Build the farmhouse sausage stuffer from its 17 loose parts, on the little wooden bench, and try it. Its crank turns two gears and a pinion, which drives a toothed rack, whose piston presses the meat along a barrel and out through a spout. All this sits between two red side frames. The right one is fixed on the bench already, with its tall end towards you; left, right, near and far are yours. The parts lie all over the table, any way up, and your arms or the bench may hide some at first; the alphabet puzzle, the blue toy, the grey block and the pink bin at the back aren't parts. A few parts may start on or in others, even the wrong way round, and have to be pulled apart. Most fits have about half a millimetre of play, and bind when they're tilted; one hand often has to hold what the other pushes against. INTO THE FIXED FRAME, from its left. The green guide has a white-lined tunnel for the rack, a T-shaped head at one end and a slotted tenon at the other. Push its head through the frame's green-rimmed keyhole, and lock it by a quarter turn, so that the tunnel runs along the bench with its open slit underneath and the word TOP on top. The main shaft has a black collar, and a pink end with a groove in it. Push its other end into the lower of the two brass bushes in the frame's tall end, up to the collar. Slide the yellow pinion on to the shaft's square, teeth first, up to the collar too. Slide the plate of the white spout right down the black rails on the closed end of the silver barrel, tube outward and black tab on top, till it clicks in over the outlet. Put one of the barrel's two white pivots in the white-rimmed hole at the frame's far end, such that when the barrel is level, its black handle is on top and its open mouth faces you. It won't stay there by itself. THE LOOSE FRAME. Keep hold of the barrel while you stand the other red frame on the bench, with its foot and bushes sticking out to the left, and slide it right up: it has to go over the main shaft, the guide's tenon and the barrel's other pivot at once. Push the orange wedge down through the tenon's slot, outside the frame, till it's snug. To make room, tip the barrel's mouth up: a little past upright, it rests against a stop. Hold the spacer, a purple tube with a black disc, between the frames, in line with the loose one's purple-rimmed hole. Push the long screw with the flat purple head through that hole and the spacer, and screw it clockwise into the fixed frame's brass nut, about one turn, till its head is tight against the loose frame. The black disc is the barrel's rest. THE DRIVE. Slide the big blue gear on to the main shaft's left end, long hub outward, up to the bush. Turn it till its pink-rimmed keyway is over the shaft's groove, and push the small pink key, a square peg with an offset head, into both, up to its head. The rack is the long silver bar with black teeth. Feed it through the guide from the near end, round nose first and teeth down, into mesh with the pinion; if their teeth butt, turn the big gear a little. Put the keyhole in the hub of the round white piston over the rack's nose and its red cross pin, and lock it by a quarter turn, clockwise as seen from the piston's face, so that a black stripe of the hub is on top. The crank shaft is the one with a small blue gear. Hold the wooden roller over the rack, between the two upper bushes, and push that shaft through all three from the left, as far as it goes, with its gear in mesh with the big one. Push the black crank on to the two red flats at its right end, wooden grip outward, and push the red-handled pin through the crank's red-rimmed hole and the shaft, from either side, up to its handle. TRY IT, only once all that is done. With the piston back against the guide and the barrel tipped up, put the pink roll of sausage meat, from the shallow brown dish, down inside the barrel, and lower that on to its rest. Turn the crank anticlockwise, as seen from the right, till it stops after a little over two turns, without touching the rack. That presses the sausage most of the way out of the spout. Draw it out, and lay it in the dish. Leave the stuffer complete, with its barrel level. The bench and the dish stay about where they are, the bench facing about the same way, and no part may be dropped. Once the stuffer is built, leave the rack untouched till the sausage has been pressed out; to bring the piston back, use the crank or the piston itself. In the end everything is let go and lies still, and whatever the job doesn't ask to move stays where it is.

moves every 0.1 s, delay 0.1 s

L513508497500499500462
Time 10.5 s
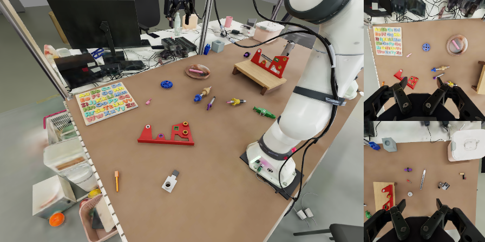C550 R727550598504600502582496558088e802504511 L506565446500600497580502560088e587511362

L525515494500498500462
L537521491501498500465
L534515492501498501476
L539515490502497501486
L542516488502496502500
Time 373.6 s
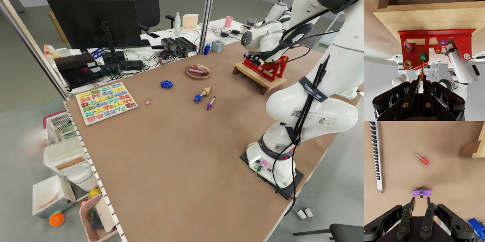C550 R679646600486597518419499442038e777525534 L664605492580537548449500586012e618508368

L500505500
L500507500
L501509500
L501511500
L501512500
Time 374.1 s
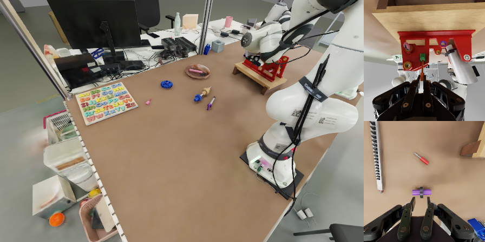C550 R679646600486597518419499442038e777525534 L664607492579537548448500586012e618509368

L501511500
L501510500
L500508500
L500508500
L500509500
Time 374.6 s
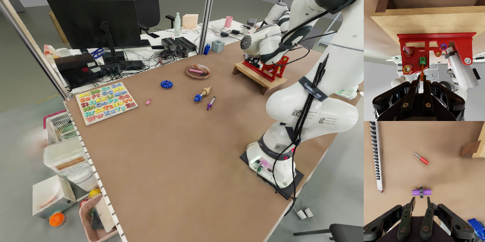C550 R679646600486597518419499442038e777525534 L665609492579537548448500585012e618509370

L500510500
L500512500
L500514500
L500515500
L500517500
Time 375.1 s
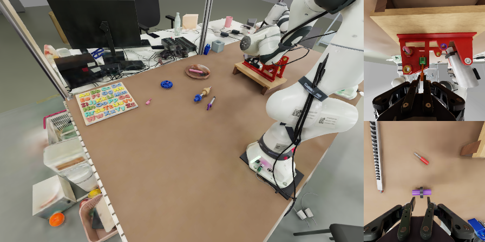C550 R679646600486597518419499442038e777525534 L665609492580536548448500585012e618510370

L500519500
L500521500
L500521499
L500521499
L500520499
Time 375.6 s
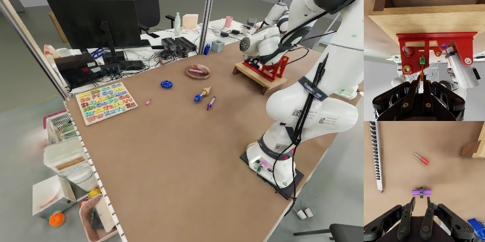C550 R679646600486597518419499442038e777525534 L665610493580535549448500585012e618510370

L499520499
L499520499
L499520499
L499520499
L499520499
L499520499
L499520499
L499520499
L499520499
L499520499
L499520499
L499519499
L500519499497501503490
L500519499496501504490
L500519499495501506490
L501519500495501507490
L501519500495501507490
L500519500495501507490
L499518499496501504490
L498517499498501501490
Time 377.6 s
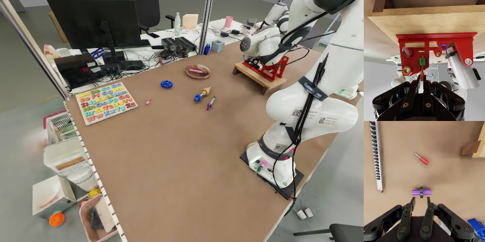C550 R679646600486597518419499442038e777525534 L665610493580536549448499585012e619510371

L498517498499501499490
L497517498500501497490
L497517498
L497517498
L498517498497500503490
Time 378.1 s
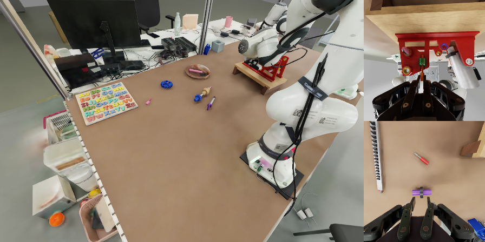C550 R679646600486597518419499442038e777525534 L665610493581532549449500586012e618511372

L498517498496500505490
L498517498496500505490
L498517498496500505490
L498517498496500505490
L498517498496500505490
L498517498496500505490
L498517498496500505490
L498517498496500505490
L498517498496500505490
L498517498496500505490
L498517498496500505490
L498517498496500505490
L498517498496500505490
L498517498496500505490
L498517498496500505490
L498517498496500505490
L498518498495500506490
L499519499495500507490
L499519499494500509490
L499519499493500510490
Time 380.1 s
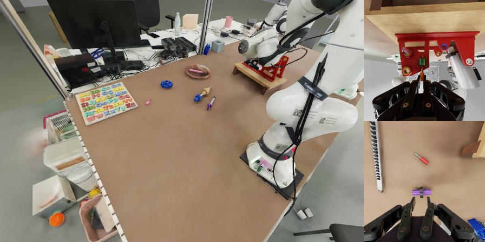C550 R679646600486597518419499442038e777525534 L665611493581532549448499586012e618511372

L499519499493500509490
L499518499494500507490
L499518498496500504490
L498518498498500501490
L498518498
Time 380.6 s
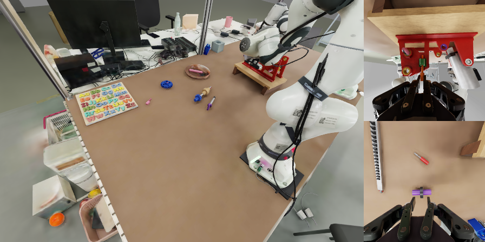C550 R679646600486597518419499442038e777526534 L665611493580535548448499586012e618510371

L498518498
L498518498
L498518498
L498518498
L498518498
L498518498
L498518498
L498518498
L498518498
L498518498
L498518498
L498518498
L498518498
L498518498
R499515503501499499500 L499509499
R499529506 L500501500
R497537507
R494540508
R492533508 L500501500498500501514
R490523508 L500501500498500501513
R489513507 L500501500498500501513
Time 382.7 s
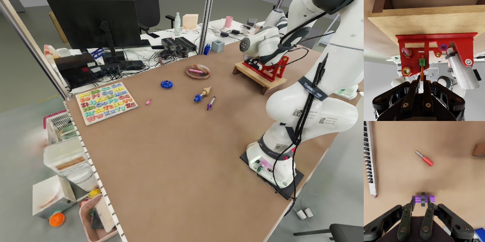C550 R680657601487597518420500440038e774530537 L665611493580536549448499586016e618510371

R490506506 L502499500
R491503505 L496494496
R493502505 L490490492
R493502505 L478485485
R495503504 L470479478
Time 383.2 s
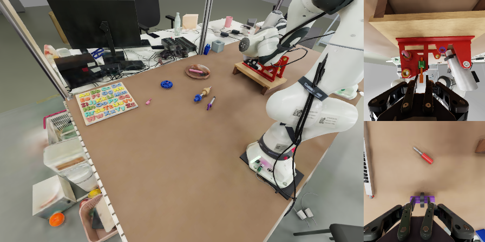C550 R679659601486597518420500440038e773532538 L663613493579538549448499585025e618510371

R496503503 L476478479
R497503503 L474482476504503502509
R497503503 L472488475508506507509
R496502502 L478491478508507506507
R497502502 L475497479511508510500
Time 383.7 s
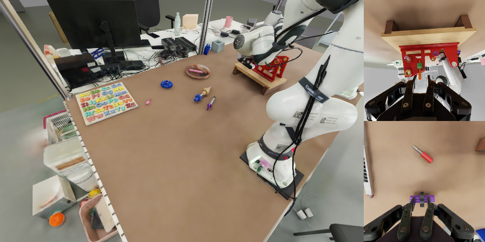C550 R678659602486597519420500440038e773532538 L650611488577542549449493586035e615508367

R498502501e501504505 L473502479513509513500
Re502503505 L469506478516510516500
L465508478517510517500
L464509478517511519500
L464509477517511519500
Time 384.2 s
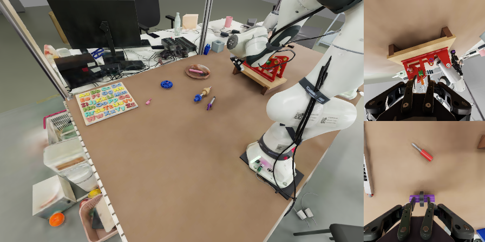C550 R677659603487597520420501441038e772533539 L637617483573548549461471587035e612507364

L465509477516512520500
L466508476516513520500
L466508475515513520500
R501501498 L467507475515514519500
R501501498 L467507474515514519500
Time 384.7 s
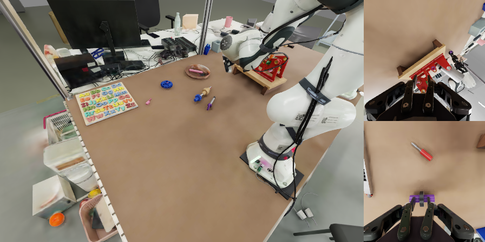C550 R677659603486597520419500441038e773533539 L622624476566557548484448584035e609506363

R501501498 L468507474515514519500
R501501499 L468507473514515519500
L469507473514515519500
L470506473514516519500
L470506472514516519500
